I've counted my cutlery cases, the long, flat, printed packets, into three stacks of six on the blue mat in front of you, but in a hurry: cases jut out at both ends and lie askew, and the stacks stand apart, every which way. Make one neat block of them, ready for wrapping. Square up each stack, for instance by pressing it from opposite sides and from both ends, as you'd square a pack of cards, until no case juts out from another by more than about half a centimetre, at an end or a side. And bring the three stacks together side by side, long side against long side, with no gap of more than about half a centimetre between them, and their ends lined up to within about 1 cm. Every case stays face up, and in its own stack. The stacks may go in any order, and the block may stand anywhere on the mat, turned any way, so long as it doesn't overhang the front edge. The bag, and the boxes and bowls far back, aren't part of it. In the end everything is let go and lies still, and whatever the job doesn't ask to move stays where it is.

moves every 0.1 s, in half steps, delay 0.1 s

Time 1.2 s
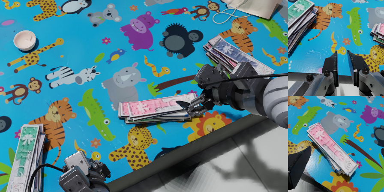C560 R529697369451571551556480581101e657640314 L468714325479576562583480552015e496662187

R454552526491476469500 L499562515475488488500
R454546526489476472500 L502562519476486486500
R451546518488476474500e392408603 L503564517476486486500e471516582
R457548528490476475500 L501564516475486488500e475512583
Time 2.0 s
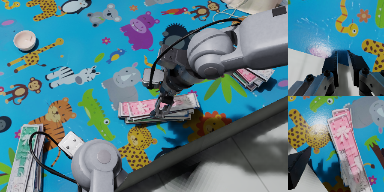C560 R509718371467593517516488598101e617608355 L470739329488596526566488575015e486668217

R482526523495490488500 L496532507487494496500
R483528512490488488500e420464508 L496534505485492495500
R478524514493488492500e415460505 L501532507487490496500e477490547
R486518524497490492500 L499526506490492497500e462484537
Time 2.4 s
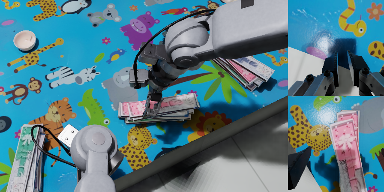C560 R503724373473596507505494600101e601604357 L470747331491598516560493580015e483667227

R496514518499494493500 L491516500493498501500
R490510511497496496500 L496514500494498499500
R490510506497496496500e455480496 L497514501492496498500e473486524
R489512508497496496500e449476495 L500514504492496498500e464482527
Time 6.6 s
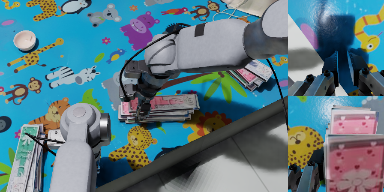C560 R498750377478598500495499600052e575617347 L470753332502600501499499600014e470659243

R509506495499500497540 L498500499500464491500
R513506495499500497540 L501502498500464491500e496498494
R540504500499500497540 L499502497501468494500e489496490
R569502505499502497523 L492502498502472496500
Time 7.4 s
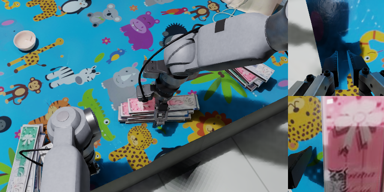C560 R512751377480598500495499600099e586613351 L471753332510599505459500591014e470660241

R545500500 L494498499502494501500
R533502496499500497500 L496496503
R533502496
R546504502 Le482490500
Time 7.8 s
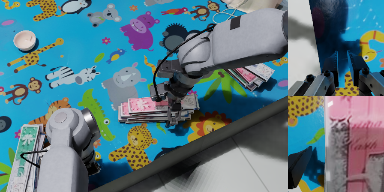C560 R522751377481598500495500600099e592611354 L471753332510599506455499589014e469659240

R539504501 Le478488500
R526502497 L493498501
R521502499
R513500500
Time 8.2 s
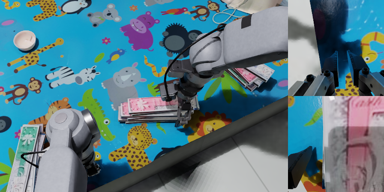C560 R528752378482598500496500600099e597610355 L470753332510599506455499589014e466658240

R507500499501500498460
R503500499501500498460 Le486490502
R504502497501500498460 Le486490502
R505502498499500497475 L496500498
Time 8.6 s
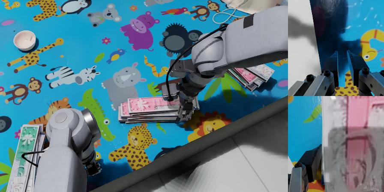C560 R529752378482598500496499600066e598609355 L471753332510599506455499589014e466657240

R504502495498500499487
R503502499500500500493
R504502497
R504502497
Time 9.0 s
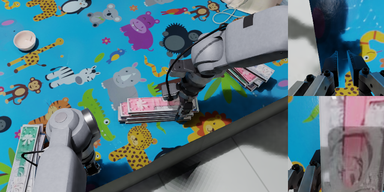C560 R529752378482598500496499600050e598609355 L471753332510599506455499589014e465657240

R502502496
R502502496
hold
R502502496498490499500
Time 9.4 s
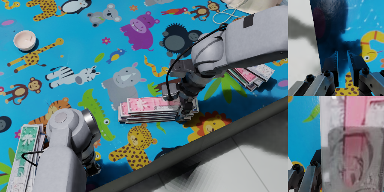C560 R529752378482598500496499600049e597609355 L471753332510599506455499589014e465657240

R502502496498480499500
R500500500501470498500
R499500502503466499507
R497498505502466501500 Le485490504
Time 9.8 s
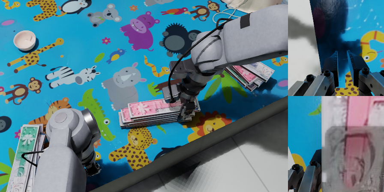C560 R530752377483598496480500598050e595609355 L471753332510599506455499589014e464656240

R496498507502466501500 Le483488503
R496498509502468501490 L494500499
R496498509502470501490
R497492512502476501490e496504498
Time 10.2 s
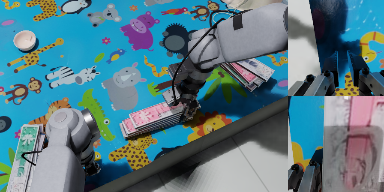C560 R530752376484598492457501590051e591608354 L470752332510599506455499589014e463655241

R496488509504480500490e502500501
R490482506501488503490
R487478505501492503490 Le485488504
R488478510 Le485488504
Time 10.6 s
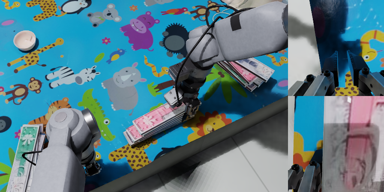C560 R531752376486599490446501584050e590609354 L471753332510599506455499590014e463655241

R490484511 L494500499
R493492510
R493494510
R493494510
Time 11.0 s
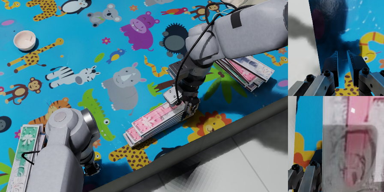C560 R531750376486598490445500583050e591607355 L470753332510599506455499589014e461654241

R493494510
R493494510
R494494508
R496496505
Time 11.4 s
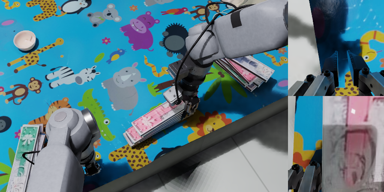C560 R530749377486598491445500584050e591607355 L471753332510599506455499589014e461654241

hold
hold
hold
R500504500500504500490 L510502516
R499508502500510500490 L520502532
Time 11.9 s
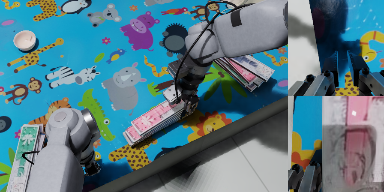C560 R530749378485599491445499584050e591607355 L470753332510599506455499589014e461654242

R500512500499512502490 L535502555
R500512500499510502490 L537502560
R502508501500508500490 L525500544
R501506503 L518502536
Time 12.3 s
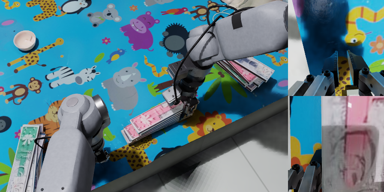C560 R530751377484598492451499587050e591608354 L477753342511599506455499589014e466654251

R502504501 L516504535
R500504500 L524502536
R500504500e508514497 L519500529
Re510514498 L509502518e501488525
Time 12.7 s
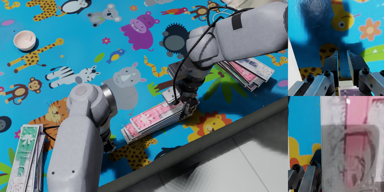C560 R530751378484598493452499588050e591609354 L480753349510599506455499589014e469653258

R501502498497502501521 L508500515e498488521
R501502498498500499521 L505500513
R502502501500498500517 L509500513
R500502496500498500505 L513500515
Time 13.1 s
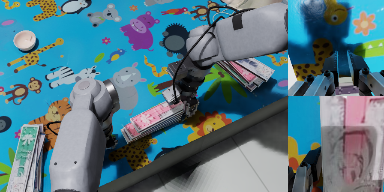C560 R530752378484598493452499588067e592610354 L481753352510599506455499589014e470652261

L511502514
L509500513
L507500508
L505500504e497492512
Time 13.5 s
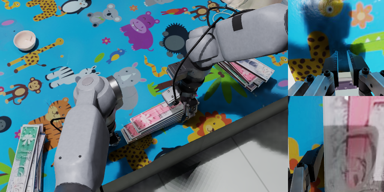C560 R530752377484598492452499588069e592610354 L483754354510599506455499589014e471651264

L504500502e496492509
hold
hold
hold
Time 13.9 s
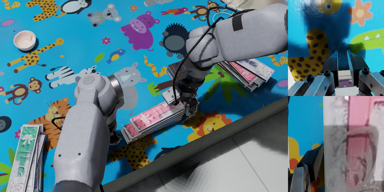C560 R530752377484598492452499588069e593610354 L483754354510599506455499589014e471651265

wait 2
R529498514501506498500 L502502501
R553498528501510498500 L502504501
R563498535502510496500
R560500532502504496491
